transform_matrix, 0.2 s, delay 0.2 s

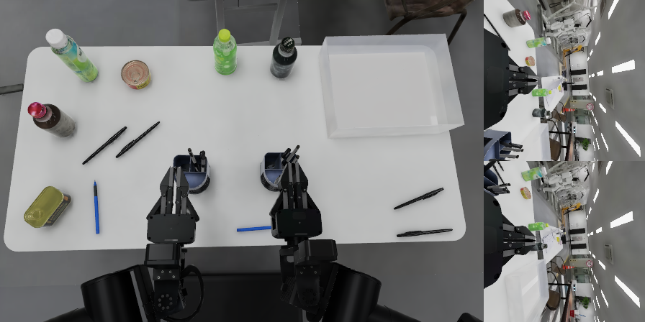R 410 -110 258, 100 -2 -9, -3 -100 -8, 8. L 408 108 261, 100 -3 -9, -4 -100 -8, 7. Camera 302 6 847, 22 -4 -98, -4 -100 3
right matrix: 0.086 -0.027 0.996 0.410 -0.082 -0.996 -0.020 -0.110 0.993 -0.079 -0.088 0.258; gripper: 0.008
left matrix: 0.090 -0.035 0.995 0.408 -0.082 -0.996 -0.028 0.108 0.993 -0.080 -0.092 0.261; gripper: 0.007

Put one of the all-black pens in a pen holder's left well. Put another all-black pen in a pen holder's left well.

right matrix: 0.083 -0.030 0.996 0.464 -0.081 -0.996 -0.023 -0.111 0.993 -0.079 -0.085 0.252; gripper: 0.000
left matrix: 0.088 -0.033 0.996 0.463 -0.080 -0.996 -0.026 0.106 0.993 -0.077 -0.090 0.254; gripper: 0.000
